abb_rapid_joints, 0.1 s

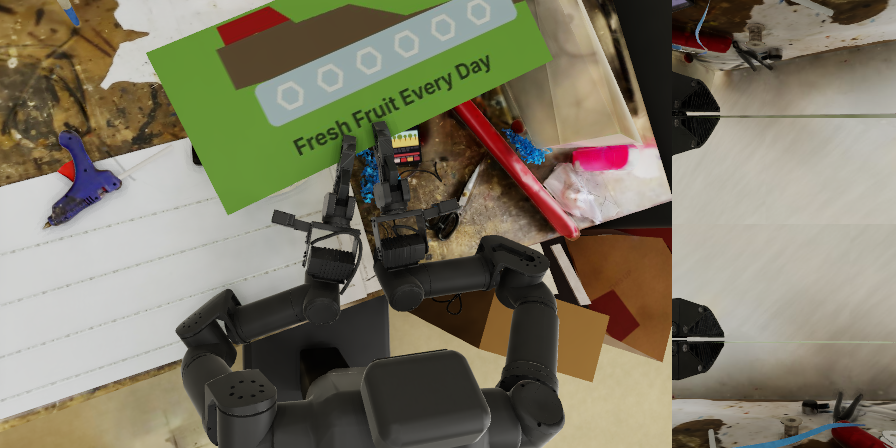R joints 129 -151 -87 -125 -101 -86 -33, 517 -24 210, 98 19 -1, -1 -1 -100, 4. L joints -15 24 -60 -128 82 -53 36, 489 38 209, 99 -16 -1, 1 0 100, 4. Camera 299 200 1066, 3 -16 -99, 0 -99 16
T_ROB_R: MoveAbsJ [129.2,-150.7,-86.8,-124.9,-101.2,-86.0,-33.4], vmax, fine, tool0;
T_ROB_R: g_MoveTo 4.2;
T_ROB_L: MoveAbsJ [-15.2,23.8,-60.4,-127.7,82.3,-52.7,36.2], vmax, fine, tool0;
T_ROB_L: g_MoveTo 4.5;

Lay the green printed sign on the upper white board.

T_ROB_R: MoveAbsJ [129.4,-150.7,-87.0,-125.0,-101.2,-85.9,-32.5], vmax, fine, tool0;
T_ROB_R: g_MoveTo 0.0;
T_ROB_L: g_MoveTo 0.0;
